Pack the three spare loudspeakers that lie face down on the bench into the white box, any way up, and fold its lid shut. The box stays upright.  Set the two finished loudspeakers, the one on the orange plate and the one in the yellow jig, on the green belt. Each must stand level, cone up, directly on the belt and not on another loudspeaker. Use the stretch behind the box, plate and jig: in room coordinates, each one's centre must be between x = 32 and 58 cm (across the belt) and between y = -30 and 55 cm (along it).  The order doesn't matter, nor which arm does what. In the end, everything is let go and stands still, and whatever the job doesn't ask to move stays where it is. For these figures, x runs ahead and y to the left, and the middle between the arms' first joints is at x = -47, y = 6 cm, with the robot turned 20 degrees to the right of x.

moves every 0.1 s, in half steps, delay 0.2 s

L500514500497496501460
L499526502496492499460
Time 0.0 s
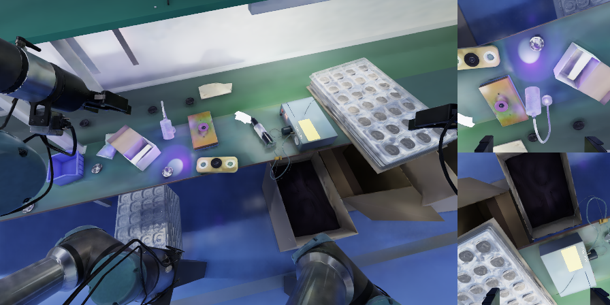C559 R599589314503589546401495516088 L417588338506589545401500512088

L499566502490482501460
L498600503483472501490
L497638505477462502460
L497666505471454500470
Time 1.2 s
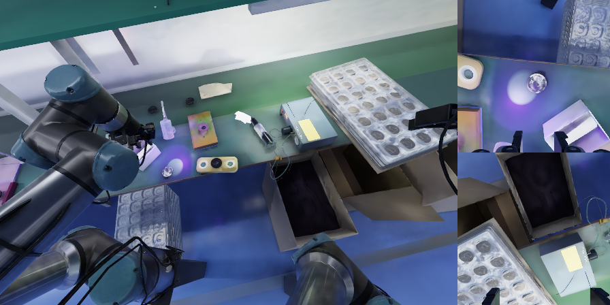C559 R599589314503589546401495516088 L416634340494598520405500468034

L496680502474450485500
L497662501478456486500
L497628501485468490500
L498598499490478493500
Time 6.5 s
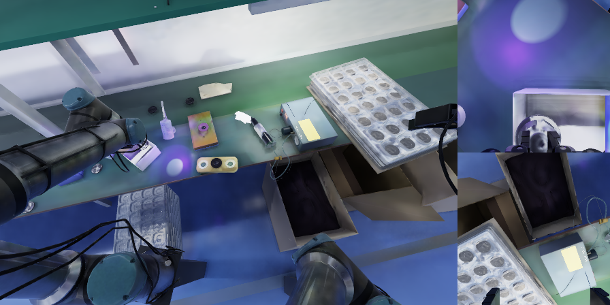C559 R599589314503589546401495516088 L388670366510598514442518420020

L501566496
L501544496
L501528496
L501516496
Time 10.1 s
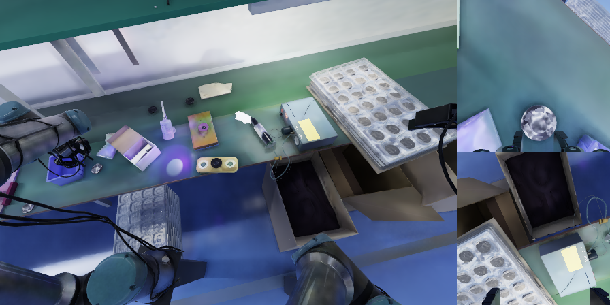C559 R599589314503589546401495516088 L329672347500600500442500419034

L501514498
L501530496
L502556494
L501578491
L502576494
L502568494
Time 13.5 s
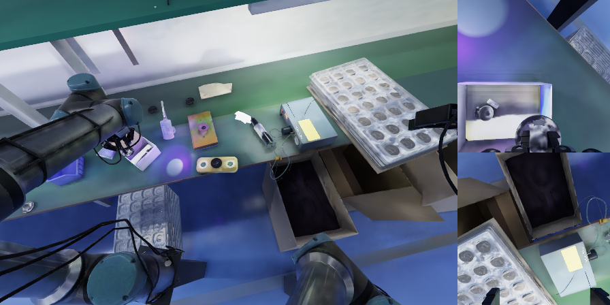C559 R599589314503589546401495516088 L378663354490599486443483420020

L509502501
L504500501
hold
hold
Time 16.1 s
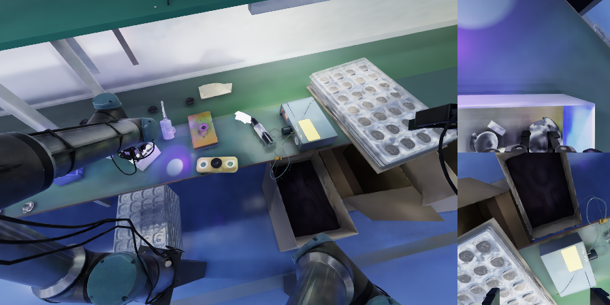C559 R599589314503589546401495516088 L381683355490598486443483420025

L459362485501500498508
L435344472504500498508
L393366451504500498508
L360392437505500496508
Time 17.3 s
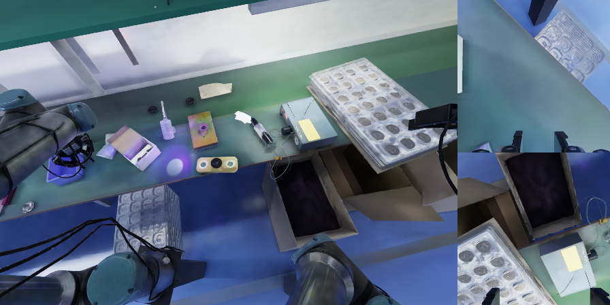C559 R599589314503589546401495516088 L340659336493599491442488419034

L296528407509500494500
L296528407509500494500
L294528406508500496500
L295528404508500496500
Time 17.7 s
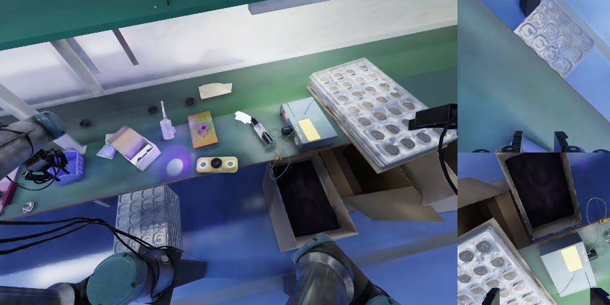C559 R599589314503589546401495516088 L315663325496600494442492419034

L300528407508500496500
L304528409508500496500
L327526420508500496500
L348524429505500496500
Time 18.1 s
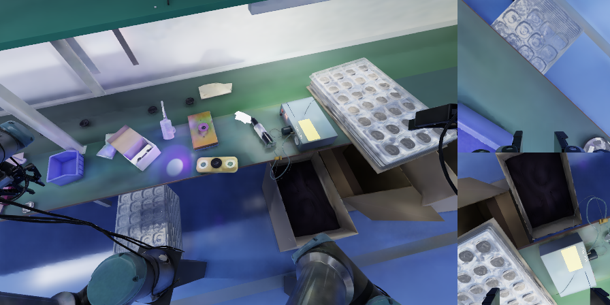C559 R599589314503589546401495516088 L291666314498600497442496419034

L391526448
L425530465
L455524480
L478516490
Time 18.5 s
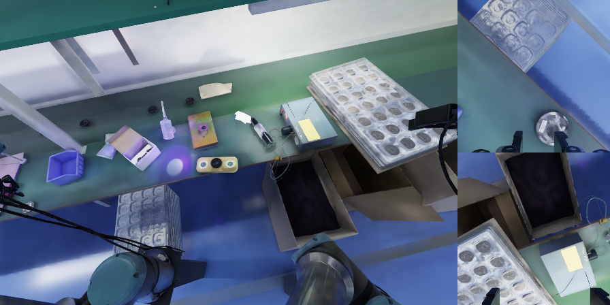C559 R599589314503589546401495516088 L272669305500600499442499419034

L488508497
L493504500
hold
hold
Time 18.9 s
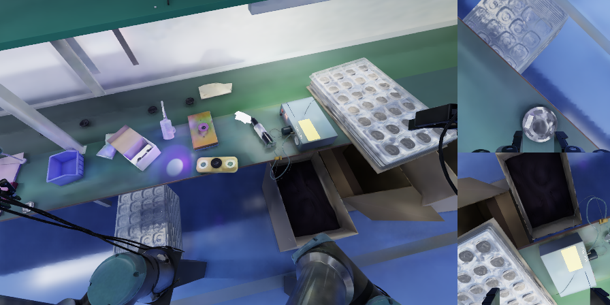C559 R599589314503589546401495516088 L268672303500600499442499419034

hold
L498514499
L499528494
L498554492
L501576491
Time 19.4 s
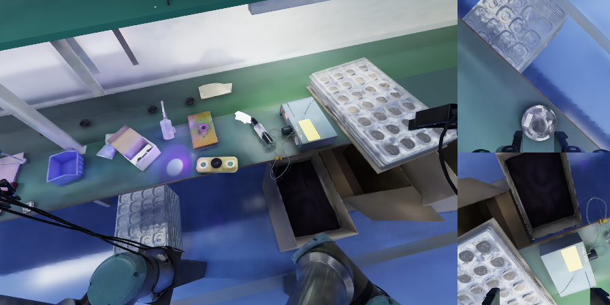C559 R599589314503589546401495516088 L268672303500600499442499419034

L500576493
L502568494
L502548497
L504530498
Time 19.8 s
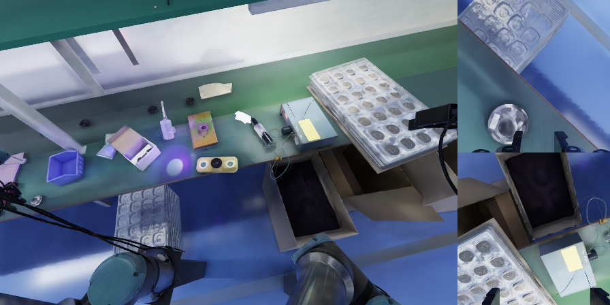C559 R599589314503589546401495516088 L267679302500600500442500419034

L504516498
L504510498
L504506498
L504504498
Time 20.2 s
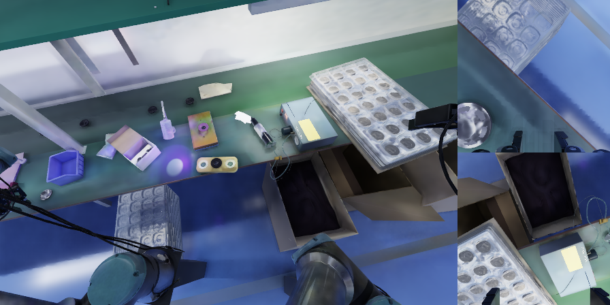C559 R599589314503589546401495516088 L267684302500600500442500419034

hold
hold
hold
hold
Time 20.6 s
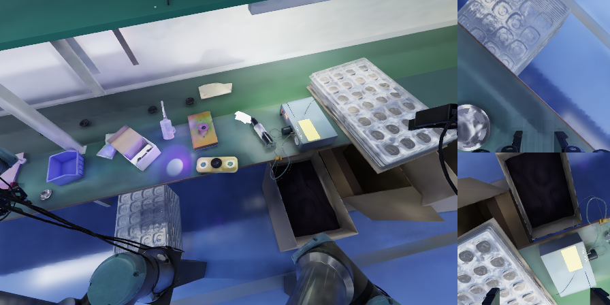C559 R599589314503589546401495516088 L268684302500600499442500419034

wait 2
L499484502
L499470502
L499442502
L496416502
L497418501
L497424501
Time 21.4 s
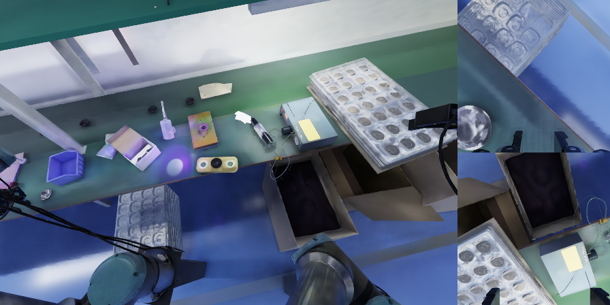C559 R599589314503589546401495516088 L268682302500600499442500419034

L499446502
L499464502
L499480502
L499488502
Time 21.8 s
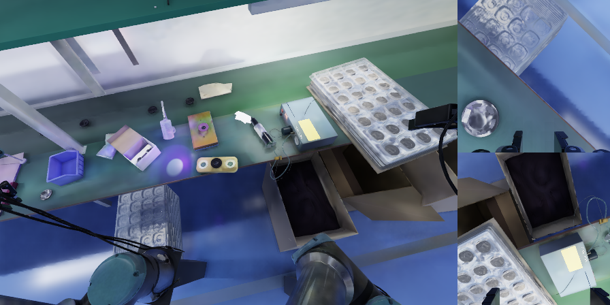C559 R599589314503589546401495516088 L268673302500600499442500419034

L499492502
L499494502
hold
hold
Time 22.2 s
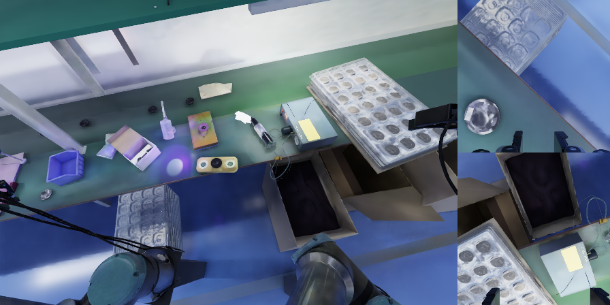C559 R599589314503589546401495516088 L268672302500600499442500419034

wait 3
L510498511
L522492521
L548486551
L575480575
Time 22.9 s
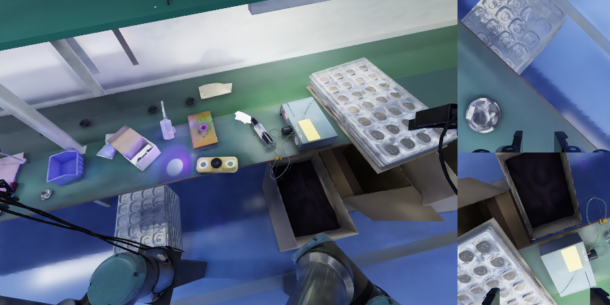C559 R599589314503589546401495516088 L268671303500600499442500419034

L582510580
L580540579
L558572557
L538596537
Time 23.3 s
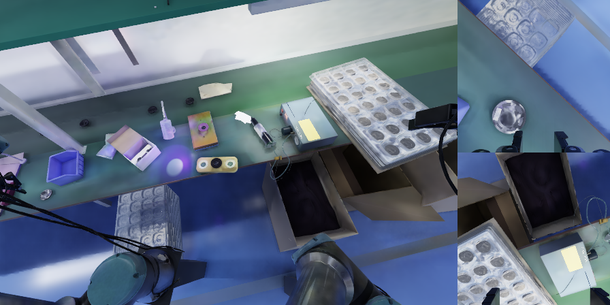C559 R599589314503589546401495516088 L275670310500600499442500419034

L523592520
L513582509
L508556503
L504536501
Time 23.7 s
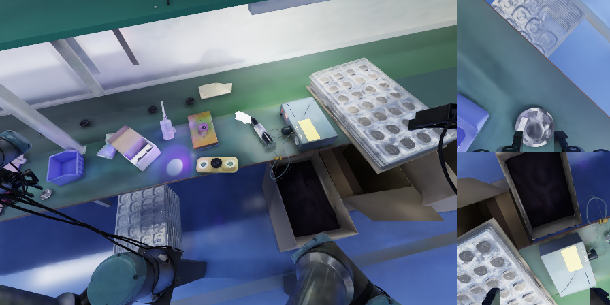C559 R599589314503589546401495516088 L280678316500600500442500419034

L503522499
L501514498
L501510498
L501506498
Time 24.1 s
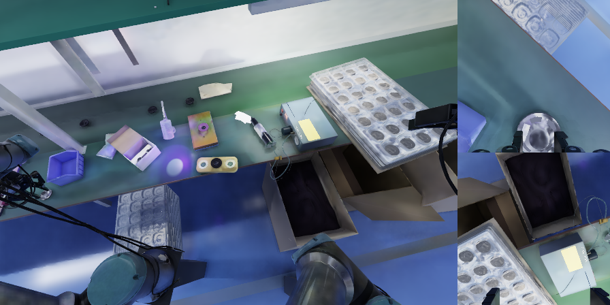C559 R599589314503589546401495516088 L281683316500600500442500419034

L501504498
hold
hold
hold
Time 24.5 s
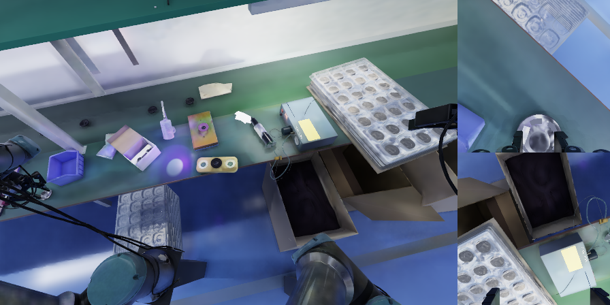C559 R599589314503589546401495516088 L281684316500600499442499419034

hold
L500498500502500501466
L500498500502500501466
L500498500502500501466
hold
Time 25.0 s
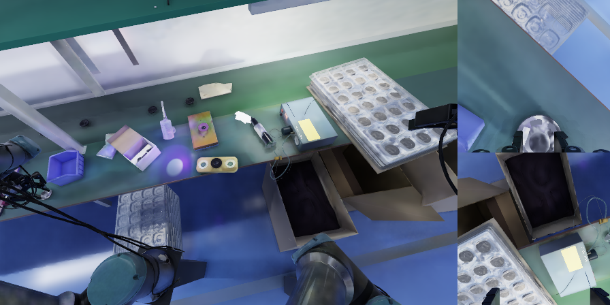C559 R599589314503589546401495516088 L281685316500600499442500419034

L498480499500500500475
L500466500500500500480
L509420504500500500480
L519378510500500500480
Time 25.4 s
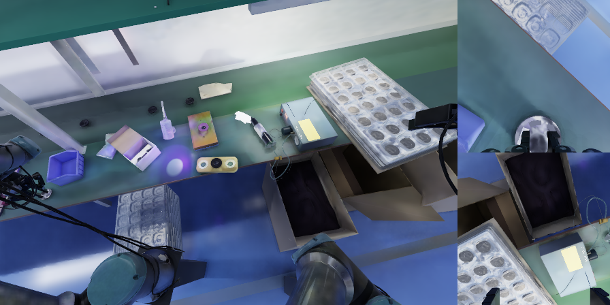C559 R599589314503589546401495516088 L281684316500600500442500419020

L556350525
L591334540
L636354558
L671378571
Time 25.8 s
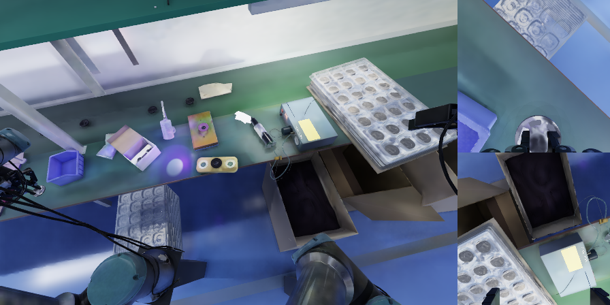C559 R599589314503589546401495516088 L284672317500600500442500419020

L696412581
L711434586
L719450589
L724458589
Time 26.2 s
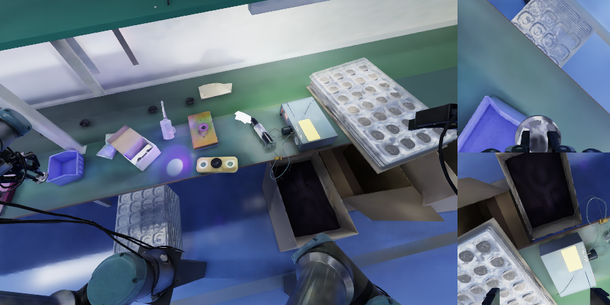C559 R599589314503589546401495516088 L302656325500600500442500419020

L725462590
L725464590
L725464590
L725464590
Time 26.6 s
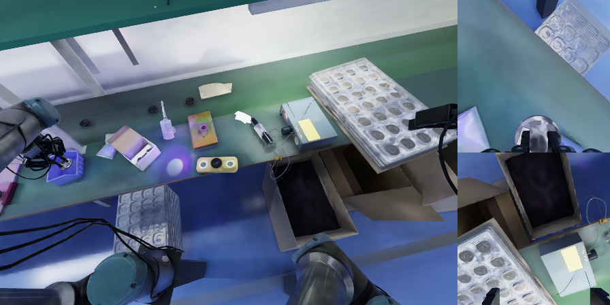C559 R599589314503589546401495516088 L328650336500600500442500419020

L725470590
L725476590
L706512583
L690548575
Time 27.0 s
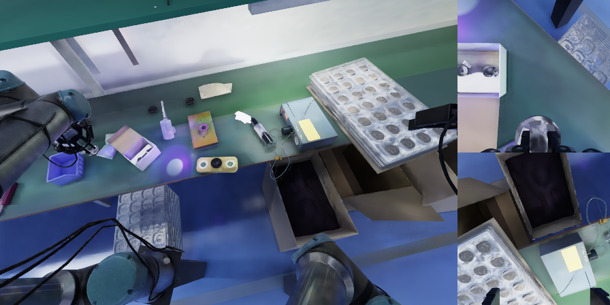C559 R599589314503589546401495516088 L355646348500600500442500419020

L645586557
L608614542
L569610526
L541596515
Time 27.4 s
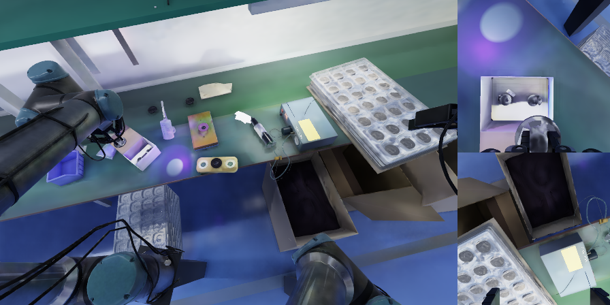C559 R599589314503589546401495516088 L378650357500600500442500419020

L522568507
L511544502
L506524502
L503514499
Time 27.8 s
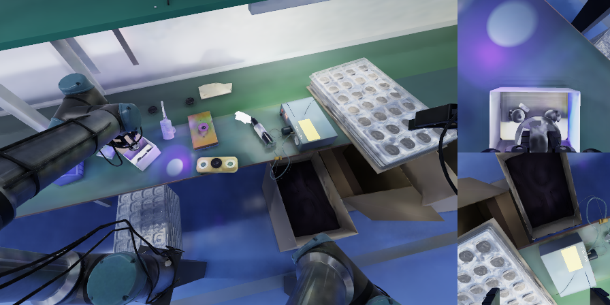C559 R599589314503589546401495516088 L384661359500600500442500419020

L502508501
L502506501
hold
hold
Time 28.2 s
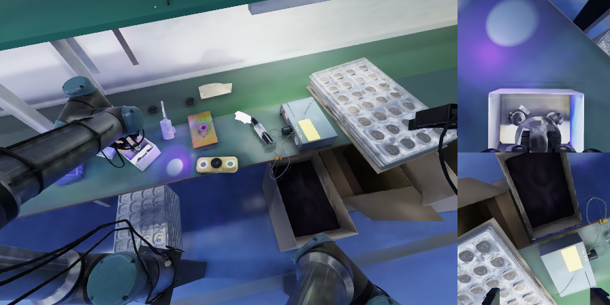C559 R599589314503589546401495516088 L384663359500600500442500419020

hold
hold
L500510500
L500520500
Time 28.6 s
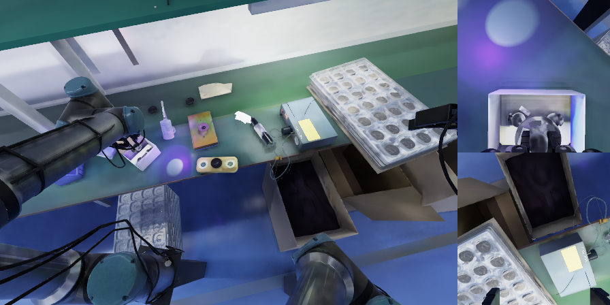C559 R599589314503589546401495516088 L384664360500600500442500419020

L499548502
L500574500
L500580500
L500580500
L498566499
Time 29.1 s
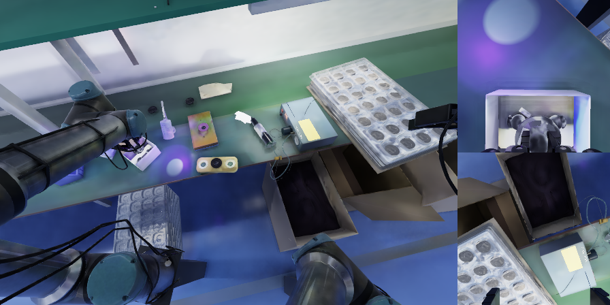C559 R599589314503589546401495516088 L385670360500600500442500419020

L498554499
L498536499
L498522499
L499512497
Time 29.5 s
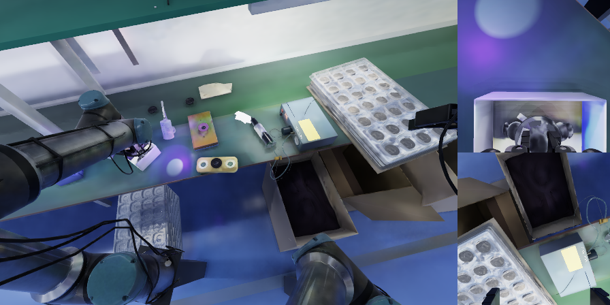C559 R599589314503589546401495516088 L385677360500600500442500419020

L499506497
hold
hold
hold
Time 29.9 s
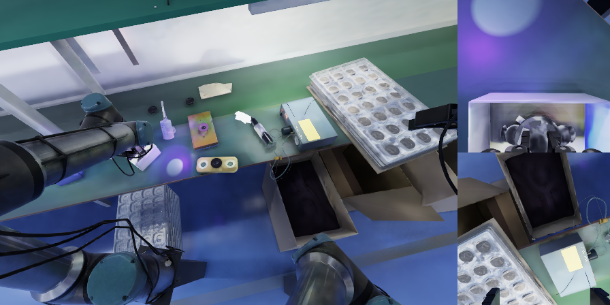C559 R599589314503589546401495516088 L385679360500600500442500419020

hold
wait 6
L501498503501500498514
L501498503501500498506
L501482503501500498506
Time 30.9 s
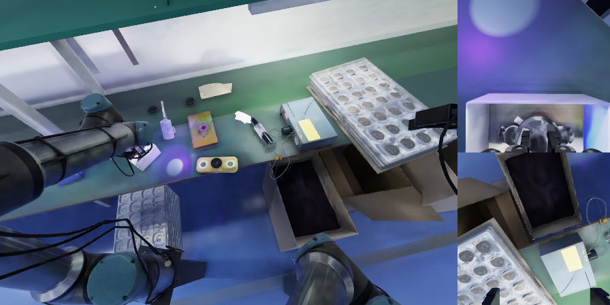C559 R599589314503589546401495516088 L384679359500600500442500419020

L499466502500500500506
L490424508498500496506
L480386513494500494500
L448376535486500481500
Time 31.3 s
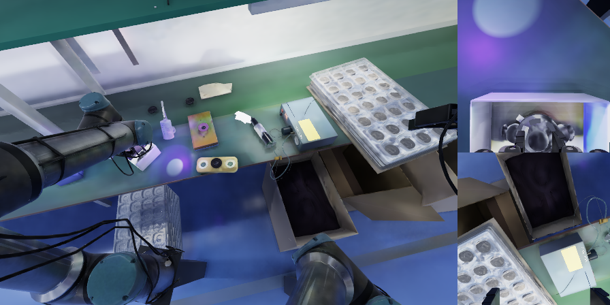C559 R599589314503589546401495516088 L384677360500600500442500419026

L421378556478500471500
L387410577470500459500
L365444593464500450500
L351472603460500445500
